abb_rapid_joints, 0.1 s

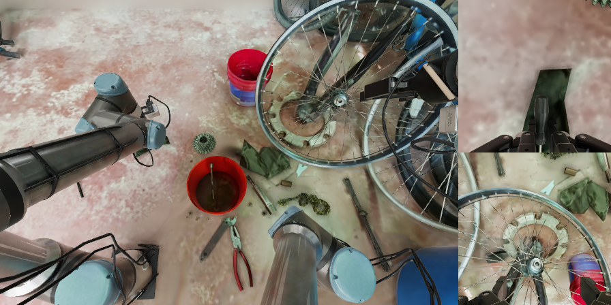R joints 45 -127 111 -96 -71 -40, 372 -372 415, 47 -1 -88, 1 100 -1, 87. L joints 73 -77 122 -135 -90 -128, 493 301 33, -1 0 -100, -93 -36 1, 16. Camera 83 0 758, 42 -4 -91, -4 -100 3
T_ROB_R: MoveAbsJ [45.4,-127.1,111.1,-95.7,-71.2,-40.3], vmax, fine, tool0;
T_ROB_R: g_MoveTo 87.4;
T_ROB_L: MoveAbsJ [73.1,-76.6,121.7,-134.9,-90.1,-127.8], vmax, fine, tool0;
T_ROB_L: g_MoveTo 16.1;

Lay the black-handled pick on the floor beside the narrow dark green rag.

T_ROB_L: MoveAbsJ [73.1,-83.1,122.6,-129.6,-90.0,-123.1], vmax, fine, tool0;
T_ROB_L: g_MoveTo 0.3;
